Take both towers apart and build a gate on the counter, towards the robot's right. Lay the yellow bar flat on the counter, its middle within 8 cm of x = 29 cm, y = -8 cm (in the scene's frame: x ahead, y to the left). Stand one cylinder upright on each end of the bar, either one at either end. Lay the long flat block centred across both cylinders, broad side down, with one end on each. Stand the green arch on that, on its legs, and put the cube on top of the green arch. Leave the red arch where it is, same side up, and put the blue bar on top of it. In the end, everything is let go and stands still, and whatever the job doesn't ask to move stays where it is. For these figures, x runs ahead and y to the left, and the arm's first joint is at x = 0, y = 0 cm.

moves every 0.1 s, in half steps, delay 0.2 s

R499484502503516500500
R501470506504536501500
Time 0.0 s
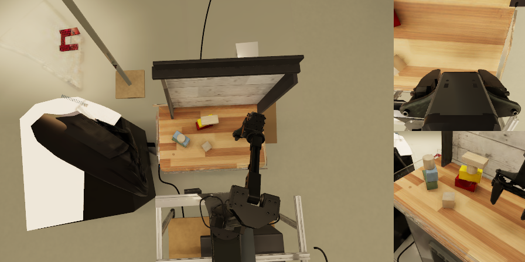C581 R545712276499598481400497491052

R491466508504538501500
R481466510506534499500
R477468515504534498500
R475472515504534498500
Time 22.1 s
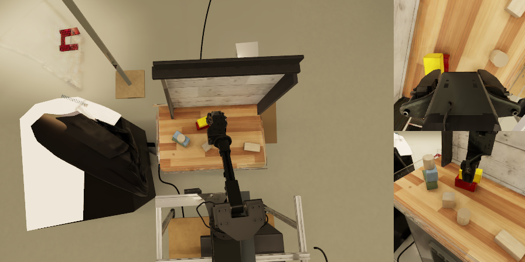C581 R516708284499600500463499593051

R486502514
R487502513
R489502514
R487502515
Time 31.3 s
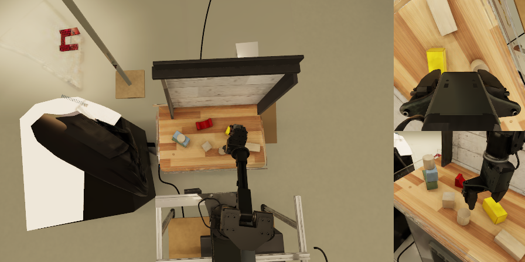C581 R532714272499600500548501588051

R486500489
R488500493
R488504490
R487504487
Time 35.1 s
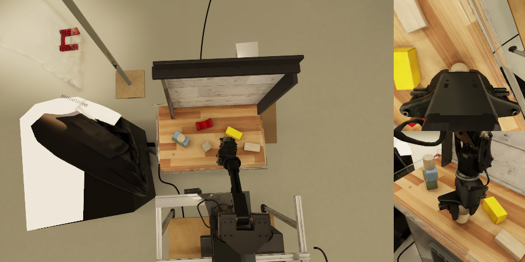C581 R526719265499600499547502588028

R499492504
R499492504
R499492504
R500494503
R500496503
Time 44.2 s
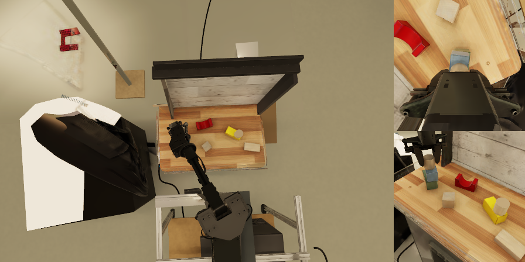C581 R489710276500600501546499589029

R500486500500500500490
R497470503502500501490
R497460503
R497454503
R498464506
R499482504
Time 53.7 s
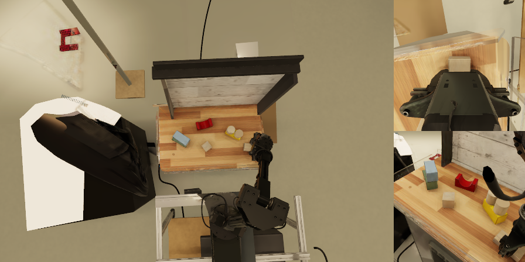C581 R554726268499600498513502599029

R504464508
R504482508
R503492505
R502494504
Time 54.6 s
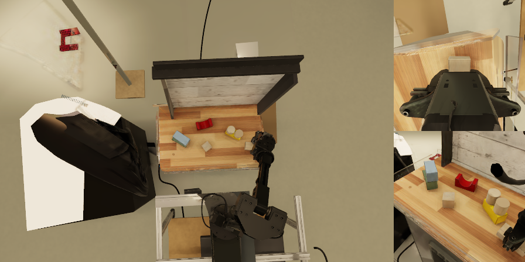C581 R554720269499600500513500599029

hold
R496484502499508502490
R491466505499518502490
R482438516501518498490
R470420524503516500490
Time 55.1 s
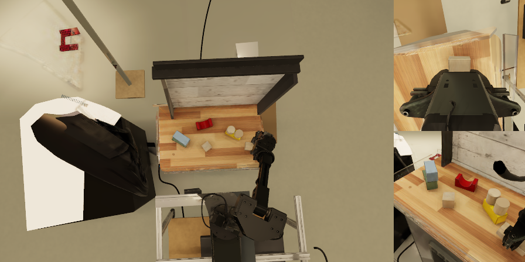C581 R554717268498600499520502598029

R451442538503514500490
R439474546501512498490
R445494535497504500490
R453506532497504500490
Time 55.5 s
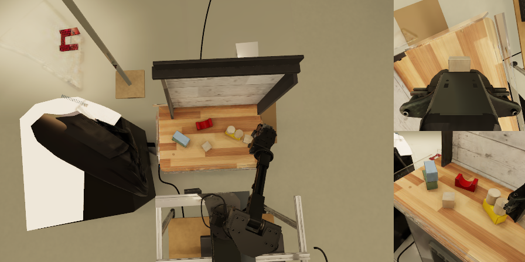C581 R547705275499600501536500593029

R462516528500510500490
R464518525500506500490
R477512515
R484518507498502499490
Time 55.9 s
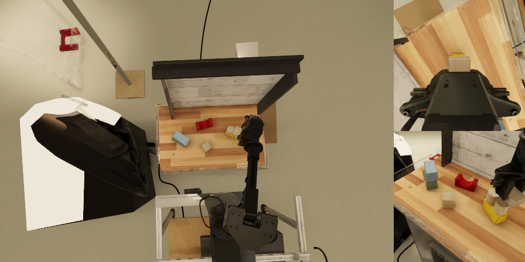C581 R541705279499600500541500591029

R485524503497506500490
R484524500497504500490
R487522500497504500490
R489516501
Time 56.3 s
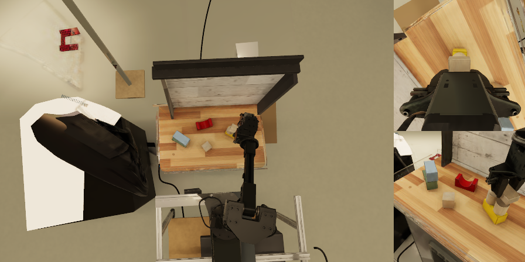C581 R539708281499600501546500589029

R491518498
R491520498
R493524496
R493518496
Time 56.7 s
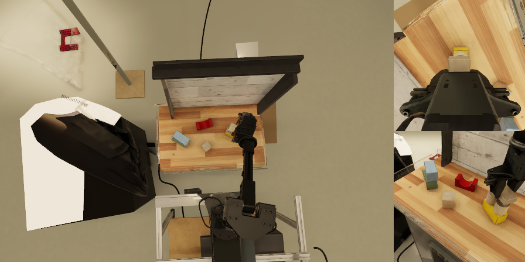C581 R538710282499600501547500588029

R494512495
R493508496
R493508496
R493508496
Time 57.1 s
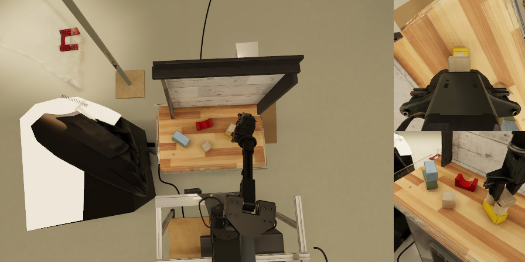C581 R538711282499600501547500588029

R494508498
R496506499
R497504497
hold
hold
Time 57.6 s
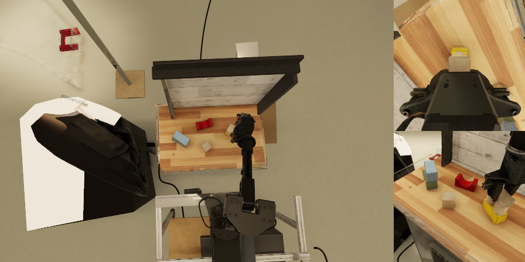C581 R537712282499600500546500589029

R499500502500500500514
R498502499500500500511
R500500500500500500507
hold
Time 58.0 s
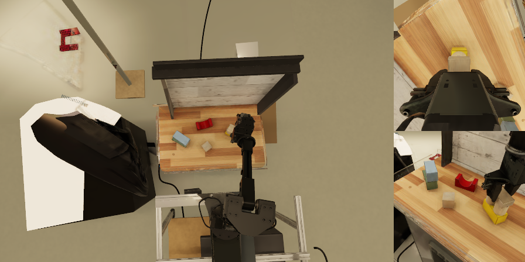C581 R537712282499600500546501589039

hold
hold
R499476504503500500513
R500450510506500499513
R476444504504502498507
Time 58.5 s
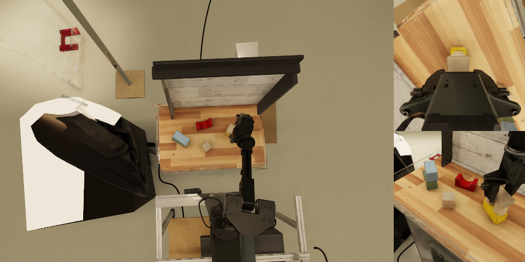C581 R537712281499600499546502589045

R455444502505504497500
R435466494
R427486492501498498500
R426494486497498497500
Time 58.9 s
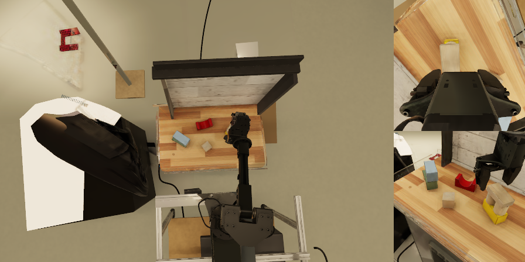C581 R530704281499600500550501586051

R452498489
R452504492
R441510493501502498500
R427514492
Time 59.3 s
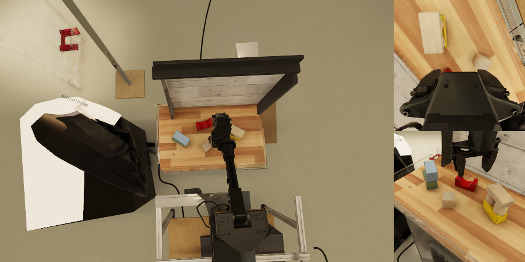C581 R518704279499600498552502586051

R450508495
R450506498501498498500
R442508502
R440508500503498500500
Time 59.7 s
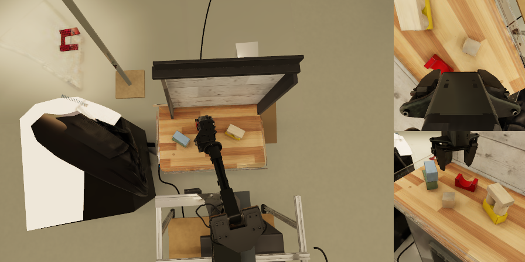C581 R507705278499600499554501584051

R449506502
R458506501503500500500
R464508499
R479504501
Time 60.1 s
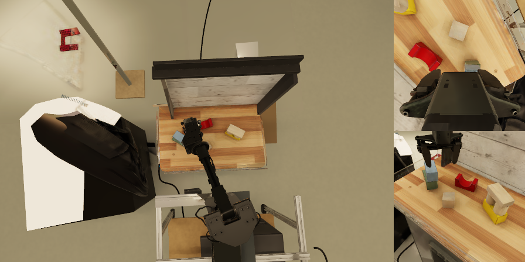C581 R497707277499600499555501584051

R483504502501500498500
R482504503
R482504503
R483502502503500500500
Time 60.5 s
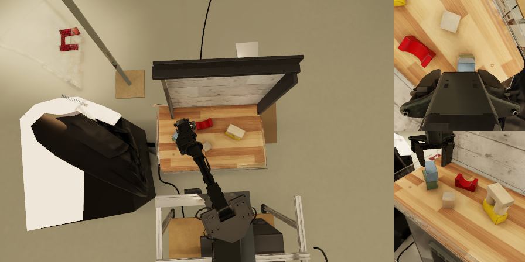C581 R493708276500600499556501583051

R485504503
R486506504503502500500
R487506503
R493504502
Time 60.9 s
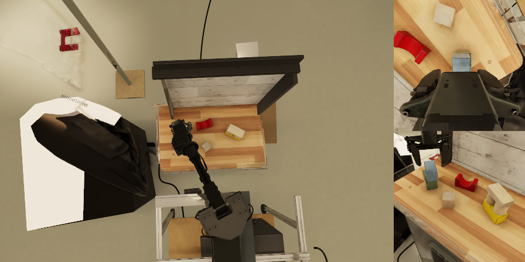C581 R490710276500600499557501582051

R497500503
R498498506
R499498504
R499498504
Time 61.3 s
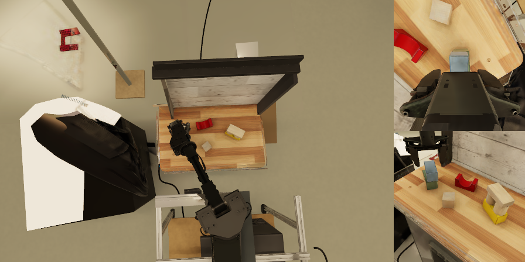C581 R489710276500600499557501582051

hold
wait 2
R503512497
R505524491497500497500
R504532493
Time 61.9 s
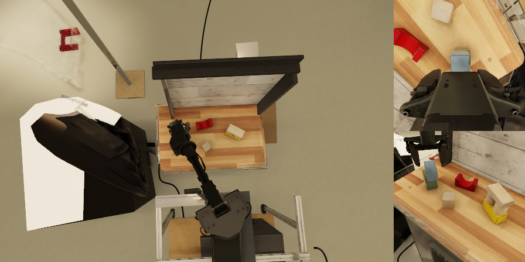C581 R489710277499600502557499582051

R504538493
R504530493497500497493
R504522493498500499493
R502512494498500499471
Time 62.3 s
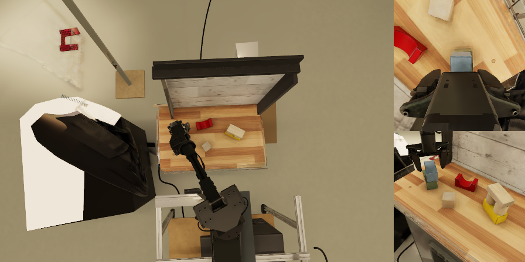C581 R489716277500600501557499582049

R502508494497500500475
R502506494497500500487
R502504494498500499491
R502504494498500499491
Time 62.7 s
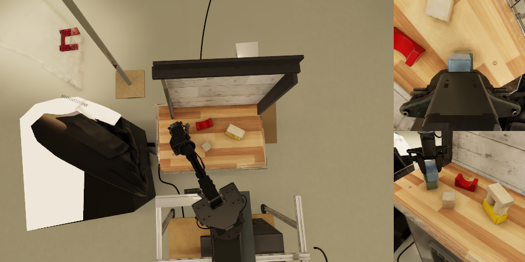C581 R489717277500600501557499582029

R503504497497500500491
R500488500500500500490
R496472505502500501490
R496460505
R499454502
R496464505
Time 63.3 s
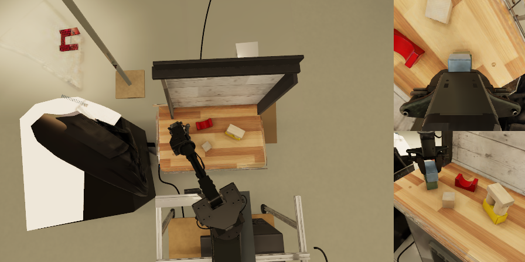C581 R489716276502600498557501582029

R496480505
R497490503
R497492503
R500492503
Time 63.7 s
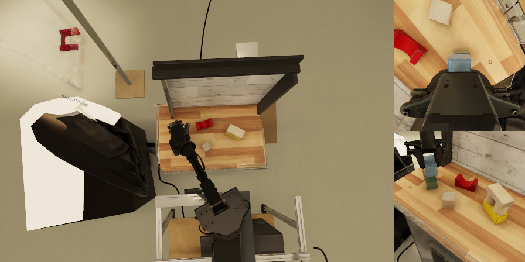C581 R489712276501600499557500582029

R497492503
R499494502
hold
hold
hold
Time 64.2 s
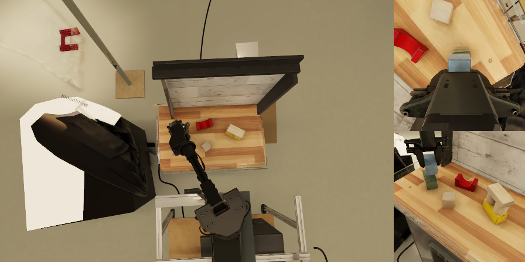C581 R489711276501600500557500582029

hold
R514496509500486500490
R529492518500470500490
R536500522498468499490
R544506525497472500490
R545508524496472499490
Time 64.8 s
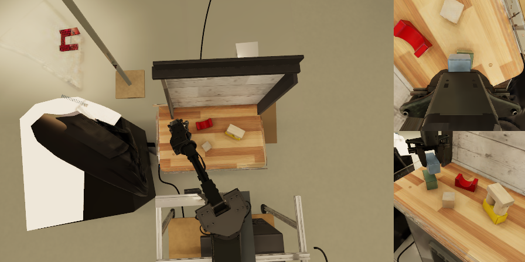C581 R490710278501600500542500591029

R545506524498472499490
R545506524498472499490
R544508525497472500490
R545510524497472500490
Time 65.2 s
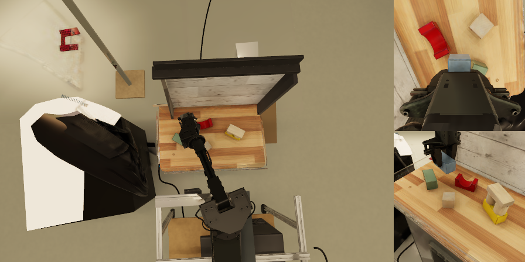C581 R498709283501600501515499599029

R543512523498472499490
R541516523498472499490
R538518523500476500490
R530516517500486500490
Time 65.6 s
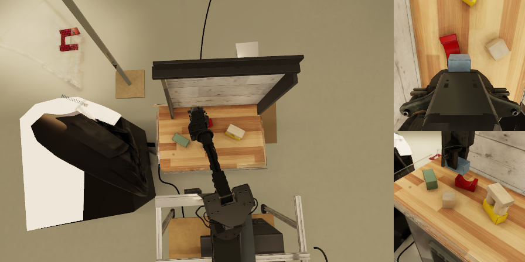C581 R505710288501600500489500599029

R522518508500490500490
R516522503497490500490
R514524499496492499490
R514524499496492499490
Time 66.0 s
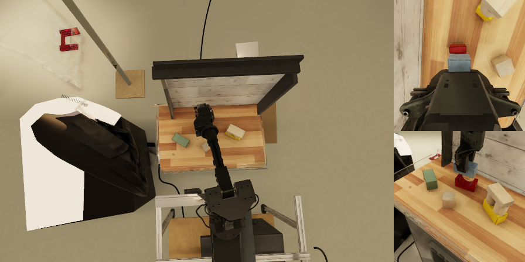C581 R508713290501600500477500597029

R511518499
R511518499
R510520500
R510522498
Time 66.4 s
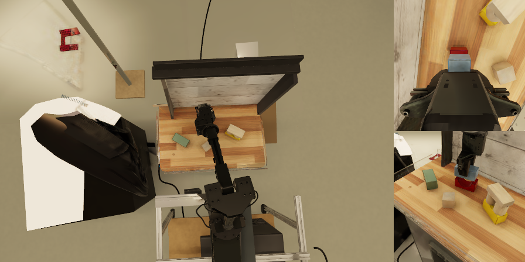C581 R509715290501600500473501596029

R510518498
R508510496
R508508496
R510508498
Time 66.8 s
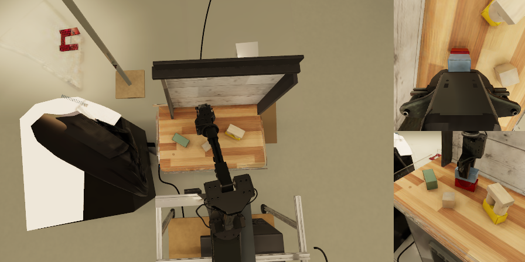C581 R509717290501600500473500596029

R510508498
R507508498
R507506498
R503504500
R503504500
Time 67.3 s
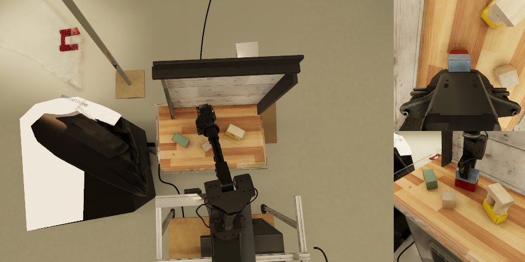C581 R510717290501600500474501596029

R501504498
R501504498
hold
R501502498500500500514
R503502500500500500511
R501502498500500500507
R497496500
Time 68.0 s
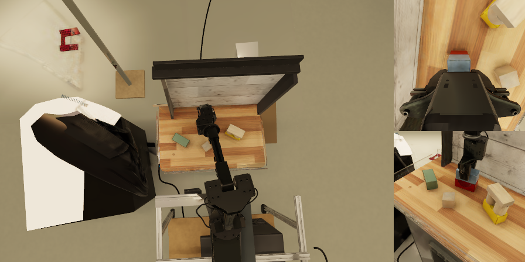C581 R510718290501600499474501597036

R496496502
R496496502
R498472506503502500513
R497448510504504501513
R478442498504514501507
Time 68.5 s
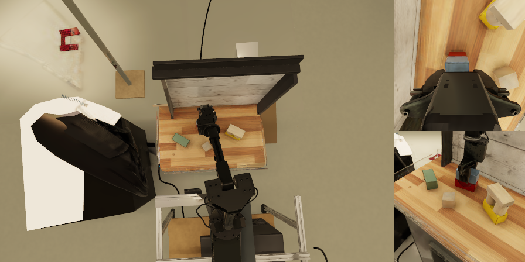C581 R511718289501600498474502597045

R462438490507526501500
R448462473503528500500
R432486460502528501500
R453496469500514500500
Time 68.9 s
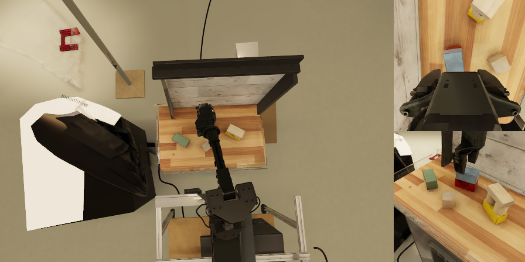C581 R506708288501600501494499600051

R456506469500514500500
R447510467502526501500
R456506472500514500500
R464512478500512500500
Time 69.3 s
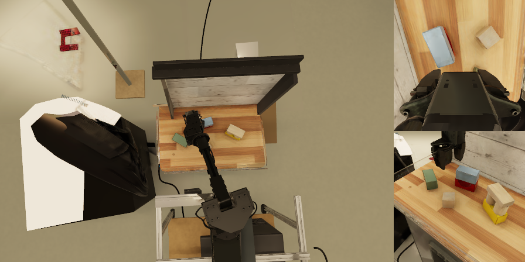C581 R498710281501600499513501599051

R470520480500520500500
R471522479497516497500
R477516484498508499500
R483516489500510500500
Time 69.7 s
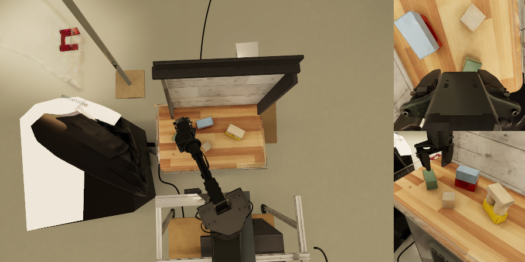C581 R492712278501600500526500597051

R485518487498516499500
R486516489498516499500
R486514489498512499500
R489516491500516500500
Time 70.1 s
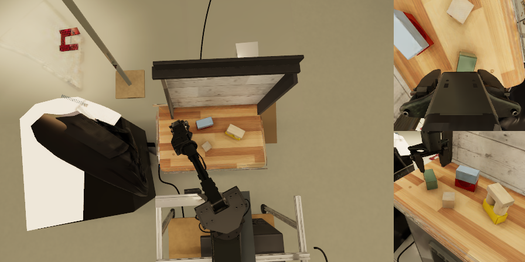C581 R490714277501600500536500593051

R491518492500520500500
R494516492498520499500
R494510495498510499500
R494506495
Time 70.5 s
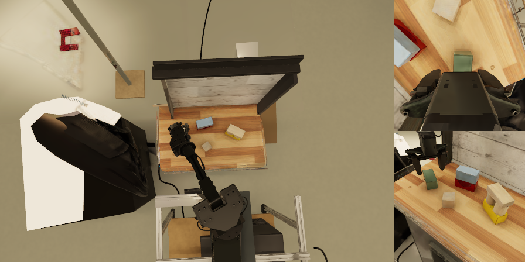C581 R489717276500600500550499587051

R494502495
R494502495
R495502496
R495502496
R497502497
hold
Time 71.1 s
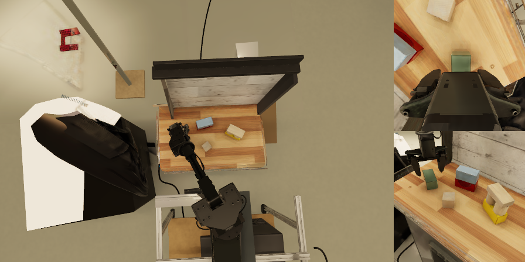C581 R488717276501600500551500586051

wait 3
R500510500
R500520500
R500528497
R498530499
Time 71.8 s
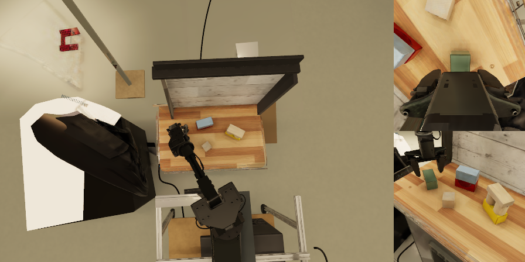C581 R488719276500600500550499586051

R500526500500500500493
R501520498500500500493
R501510498498500499473
R500504500498500499476
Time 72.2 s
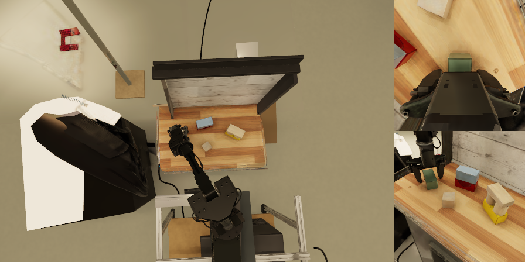C581 R488724275501600501550499586045

R500500500500500500488
R499500502500500500492
R499500502500500500492
R499500502500500500491
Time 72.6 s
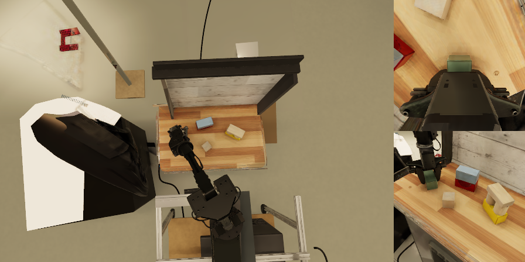C581 R488725275501600500550500586031

R499484504502500501490
R495470509503500503490
R495458506
R496452507
R495464509506500502490
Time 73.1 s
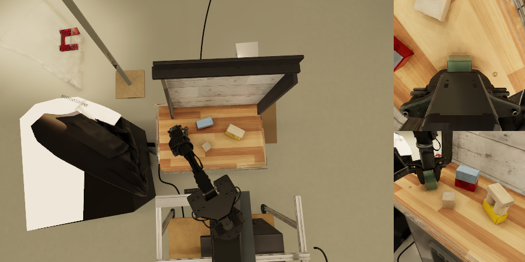C581 R488723274502600498550501586031

R498482506
R497490503
R499492504
R499492504
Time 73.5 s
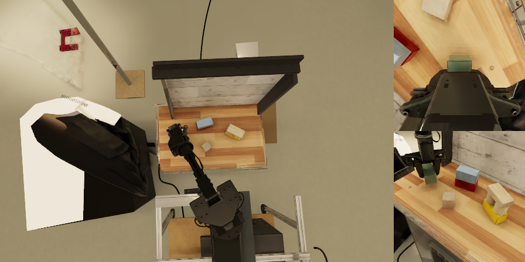C581 R488719275501600499551500586031

R499492504
R499494504
hold
hold
hold
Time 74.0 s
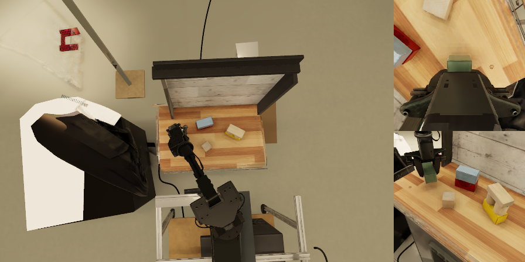C581 R488719275501600500551500586031

R510484503
R521468506500498500490
R542460506
R561462504500500500490
R564468504498502499490
R570474503497504500490
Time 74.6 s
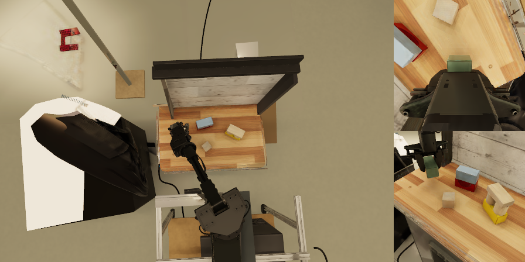C581 R492711276500600501548499588031

R573474506
R579474508497508503490
R553486502497506503490
R553490505
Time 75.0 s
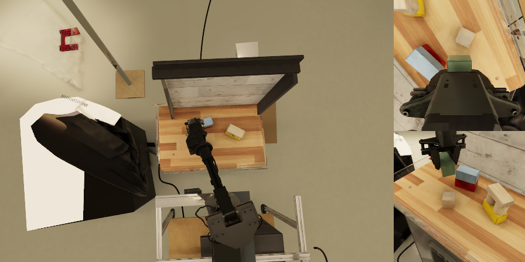C581 R505705278501600500546499589031

R562486509499502502490
R575482512502506501490
R558486508502506501490
R558494508
